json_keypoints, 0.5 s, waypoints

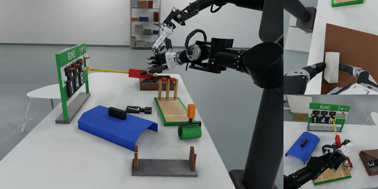R 426 -308 154, -30 40 -87, 95 22 -23, 15, tips -1 108 196, -2 157 203, -11 117 143, -31 122 144, -48 130 145. L 512 -13 145, 86 20 -46, 7 -96 -28, 21, tips 26 106 197, 28 159 206, 31 119 145, 49 121 142, 66 128 140. Camera 427 808 370, 10 -93 -36, -99 -11 1
{"right": {"points": [461.7, -356.1, 258.1, 409.1, -312.1, 158.1, 442.3, -304.5, 150.1], "thumb": [-0.6, 108.3, 195.8], "index": [-1.7, 157.3, 203.4], "middle": [-11.0, 117.1, 143.3], "ring": [-30.6, 122.0, 144.4], "little": [-47.9, 129.6, 144.6]}, "left": {"points": [408.1, -36.7, 200.2, 513.2, -32.6, 139.0, 510.3, 6.7, 150.3], "thumb": [26.3, 106.1, 197.0], "index": [28.1, 158.6, 205.7], "middle": [31.2, 118.9, 145.5], "ring": [49.5, 121.0, 142.0], "little": [66.2, 128.2, 139.8]}}

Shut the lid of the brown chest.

{"right": {"points": [391.6, -369.2, 212.7, 377.9, -318.7, 103.9, 403.9, -312.8, 106.6], "thumb": [-0.6, 107.7, 195.9], "index": [-1.7, 157.7, 203.5], "ring": [-30.5, 122.0, 144.3]}, "left": {"points": [408.1, -36.7, 200.5, 512.4, -22.7, 141.9, 511.0, -3.5, 147.4], "thumb": [26.3, 105.7, 197.1], "little": [66.2, 128.2, 139.7]}}
